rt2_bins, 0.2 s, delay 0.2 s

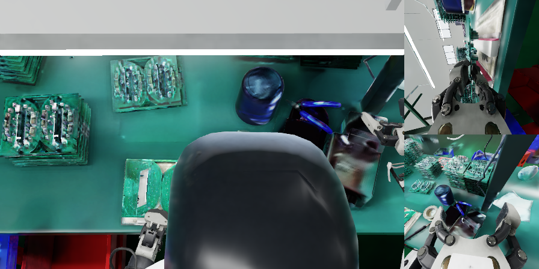R 452 -349 279, 92 25 -29, 27 -96 2, 120. L 278 129 53, 94 -29 -18, -17 5 -98, 4. Camera 8 33 1194, 38 0 -92, 0 -100 0

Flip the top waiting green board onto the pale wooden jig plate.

0 128 128 128 128 128 128 0 128 128 123 130 133 128 222
